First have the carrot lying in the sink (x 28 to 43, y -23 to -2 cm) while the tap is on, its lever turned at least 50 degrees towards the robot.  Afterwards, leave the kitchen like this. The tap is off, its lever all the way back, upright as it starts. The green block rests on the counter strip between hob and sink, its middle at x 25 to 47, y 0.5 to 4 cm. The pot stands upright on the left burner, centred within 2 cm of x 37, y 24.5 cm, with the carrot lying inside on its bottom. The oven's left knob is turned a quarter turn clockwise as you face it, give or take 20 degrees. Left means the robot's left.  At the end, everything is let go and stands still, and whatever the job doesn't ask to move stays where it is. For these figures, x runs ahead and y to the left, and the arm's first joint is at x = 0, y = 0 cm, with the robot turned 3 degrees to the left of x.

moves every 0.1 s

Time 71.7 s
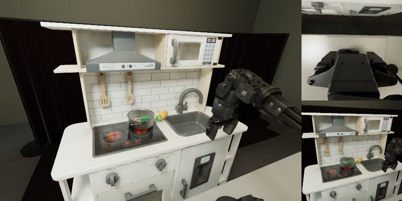C522 R554559334500599511408504461051

R495502512502504500500
R489504523503508500500
R481508539505513499500
R475512551507517498500
R470516556506517499500
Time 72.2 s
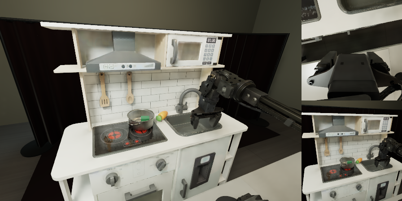C522 R546561351501597523401505486051

R469517557506517499500
R470518558506519498500
R469519558506519498500
R469521558506519498500
R469522558507519498500
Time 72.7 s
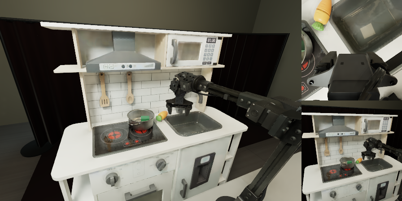C522 R532567381512592537403502526051

R471524556506519497500
R473525553504519497500
R477525545503515498500
R481525537502512497500
R491520526502508498500
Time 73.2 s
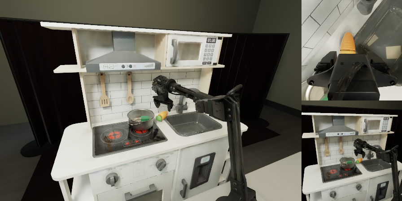C522 R522574404523588541415497552051

R498518518501504499500
R501511510500503499500
R501504505
R500503501
R500502501
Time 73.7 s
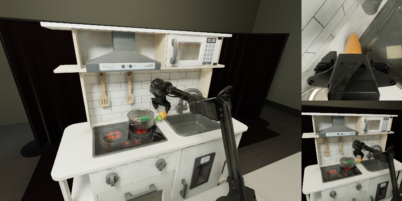C522 R520576407524588541416497554051

R501503501
R501503501
R501502501
hold
hold
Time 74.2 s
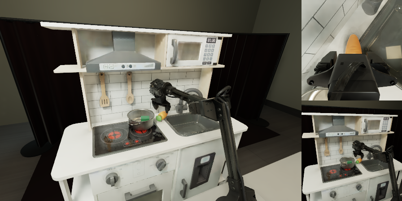C522 R520577407524588541416498554051

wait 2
R502514501499500499500
R504529502497499498500
R506530504497499498500
R507525506
R505512504500501500473
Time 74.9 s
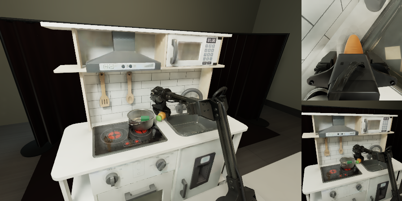C522 R522586410526588540416500554046

R503505501499501500473
R500501500500500501485
R499501499499500500490
R498502499499499500490
R498502499499499501490
R499502499
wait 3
R498490494500498500490
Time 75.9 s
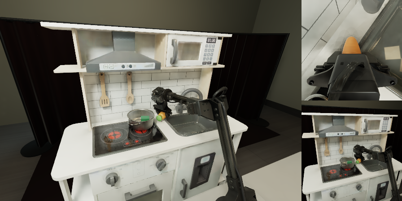C522 R523587410526588540416500555035

R497480489499496501490
R513480488500486502490
R533481489501478502490
R544491489503471503490
R554502490504467502490
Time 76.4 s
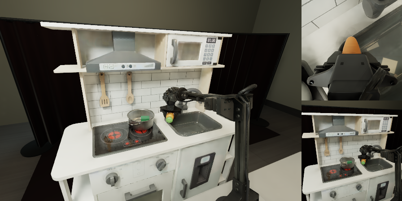C522 R533586404507589545401501513035

R551517489502469502490
R546526491502473502490
R535531493500482501490
R526532495499491501490
R513524499499496501490
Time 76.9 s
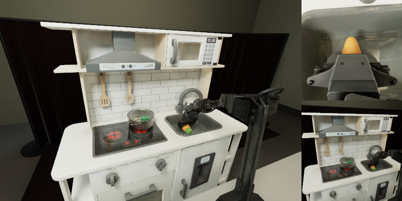C522 R548598401486588546404500471035

R506518498
R502509500
R501502500
R501499500501500500514
R501499500501500500513
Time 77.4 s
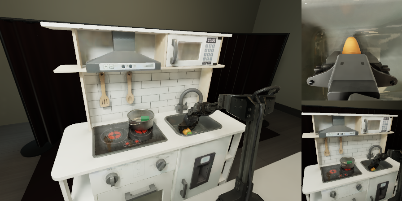C522 R549602401486588545404500471042

R501499500501500500509
hold
hold
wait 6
R502485498
R503468497502500499500
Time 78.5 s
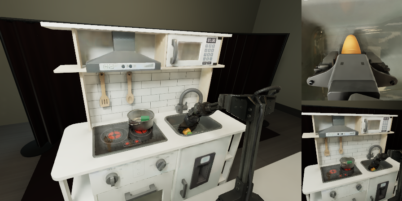C522 R550601399486589544404499471046

R506457503507500501475
R508449511513499503475
R515452528521499506486
R520456542528499509500
R521466543526501508500
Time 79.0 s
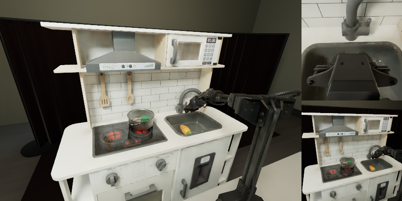C522 R554576411476566571406500467022

R520474538521502507500
R512489530514501505500
R506498525508501503500
R497505520503500502500
R489509517500499501500
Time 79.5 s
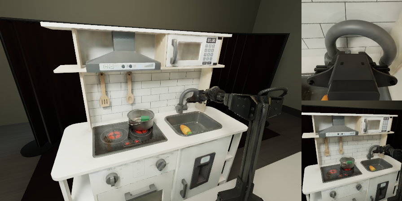C522 R558571425473549583405501469022

R490508509
R494504503
R496500501
R497500501
R498499501
R498500501
R498500501
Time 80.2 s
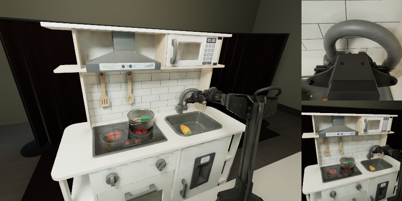C522 R557572426473549583405500468022

hold
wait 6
R497503505
R495506511
R493510514
R494511514
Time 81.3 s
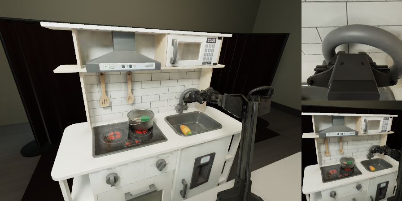C522 R555574431472549583405500468022

R496508508
R499504502
hold
hold
hold
R501500500500500499486
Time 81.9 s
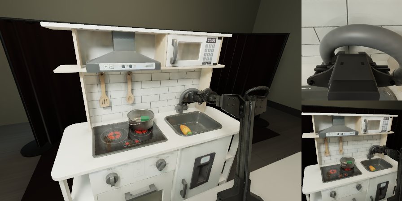C522 R554575432472550582405500468019

R500500500500500499486
R500500500500499500493
hold
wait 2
R505499496502501501500
R509498491504502502500
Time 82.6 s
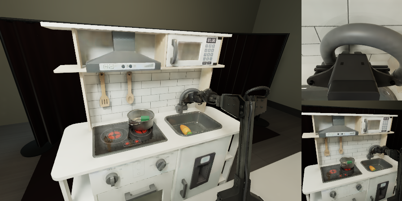C522 R554575432472548583405500468008

R509500487510499504500
R505507483513495506500
R507513484513497508500
R507519487514499508500
R506519490513501507500
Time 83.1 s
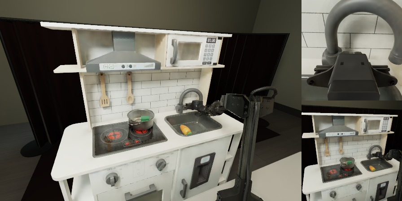C522 R556578426464520591407501463008

R505517492512501506500
R503513494507501504500
R503511495503501503500
R502507497
R502506497
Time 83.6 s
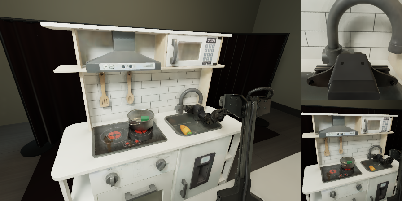C522 R557580425463506593407501463008

R502506497
R502506497
R502506497
R502505498
R502505498
R502505498
R501504498
R501504498
R496486503498499499500
R492470508496499497500
R492471510493499494500
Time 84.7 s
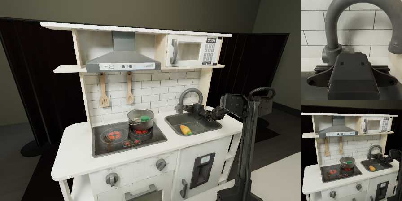C522 R557580425463517591407498463008

R493477512492499494500
R494484516490500494500
R493494516486501492500
R494497515486503492500
R494494515489504493500
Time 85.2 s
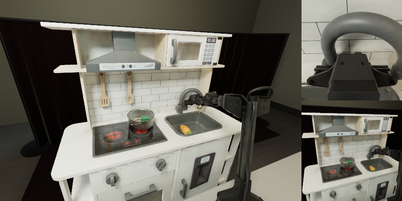C522 R555576431469544584406498467008

R493497511493501495500
R494499507496498496500
R501497503499499498500
R504495500502501499500
R504494501502501499514
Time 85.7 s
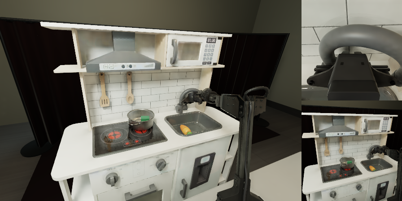C522 R554576432471551581405499467010

R501494502502501499514
R499494501502500500509
R499495501
R500495501
R499495501
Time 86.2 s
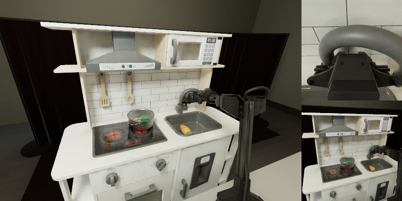C522 R554576432472550582405500467021

R499496501
R500497501
R500498501
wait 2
R504494490
R507489479
R511480459499497499500
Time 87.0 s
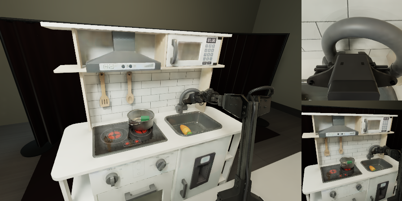C522 R555575427471552580406500466021

R513471446499495498500
R505469440499488494509
R493473437497480489509
R475484441495472485505
R462491447495466484500
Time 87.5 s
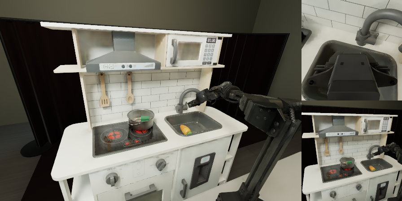C522 R551565398455563563423509436030

R455496456494464483500
R448497462494463482500
R444503469492463482500
R440509475491462482500
R437512482491462483500
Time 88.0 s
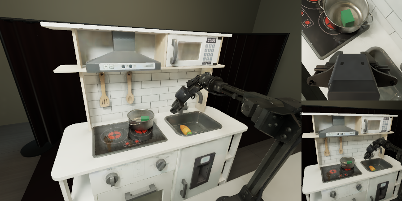C522 R525565381449583522480513403030

R436516486490462482500
R443518490491467484500
R450519491492472486500
R466520493495482490500
R478519495497490494500
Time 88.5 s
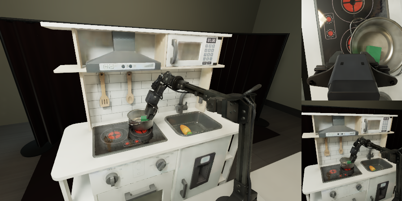C522 R502571377464593491526501403030

R491511497499495496500
R498504499500498497500
R501502500
R502501501
R502501501
R502502501
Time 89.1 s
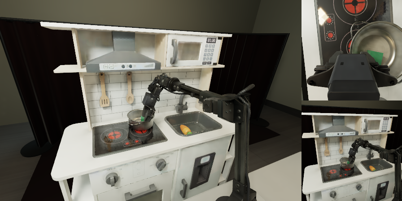C522 R501573377466594490529500404030

hold
hold
hold
hold
R498511499
R493521497
